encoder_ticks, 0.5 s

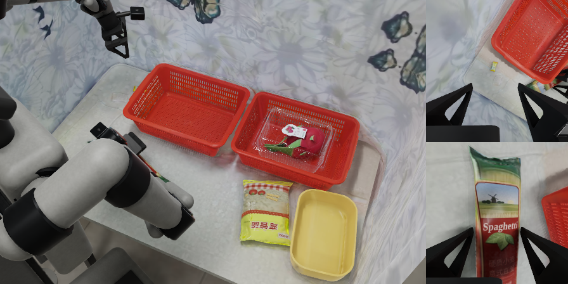R joints -23 9 -82 -101 -3 64 -11, 277 167 24, 21 38 -90, 97 2 23, 90. L joints -73 54 -79 -63 54 35 -43, 487 395 203, 23 -21 -95, -55 -84 5, 89. Camera -68 -577 1101, 43 44 -79, 72 -69 0
1789,2155,1116,904,2014,2772,1921,90,1220,2660,1144,1336,2661,2452,1556,89

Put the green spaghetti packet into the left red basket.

1787,2155,1132,911,2028,2766,1898,90,1220,2660,1144,1336,2661,2452,1556,89
